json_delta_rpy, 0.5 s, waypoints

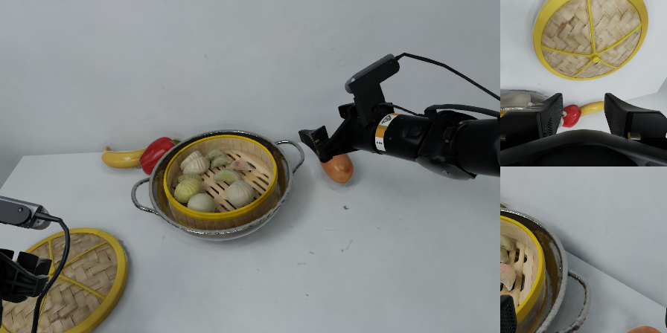R 482 -93 184, 76 50 -41, 58 -81 9, 83. L 248 335 158, 61 3 -79, 18 97 18, 47. Camera 9 7 551, 72 5 -70, 1 -100 -7

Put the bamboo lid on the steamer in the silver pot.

{"right": {"position": {"x": -116.6, "y": 7.3, "z": -5.8}, "rotation": {"roll": 6.1, "pitch": -3.9, "yaw": 21.0}, "grip": 0.99}, "left": {"position": {"x": 34.2, "y": 23.0, "z": -45.0}, "rotation": {"roll": -5.8, "pitch": 10.1, "yaw": -6.9}, "grip": 0.45}}
